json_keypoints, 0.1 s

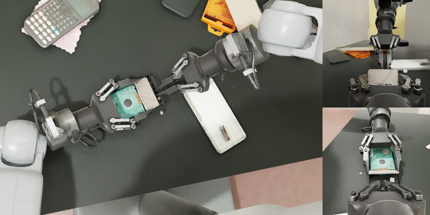R 315 14 24, -17 70 -70, 97 24 0, 11. L 312 48 28, 26 -95 -18, -96 -27 1, 73. Camera 178 173 858, 12 -18 -98, -18 -97 16
{"right": {"points": [335.7, -70.0, 107.9, 300.1, 10.0, 24.4, 330.6, 17.5, 24.5]}, "left": {"points": [281.0, 161.4, 50.1, 267.6, 35.3, 28.7, 356.7, 60.0, 27.7]}}

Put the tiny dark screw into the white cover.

{"right": {"points": [325.0, -61.0, 98.7, 289.0, 19.0, 15.4, 319.0, 26.5, 15.4]}, "left": {"points": [281.3, 161.4, 50.3, 269.4, 35.8, 28.8, 355.2, 59.4, 27.7]}}
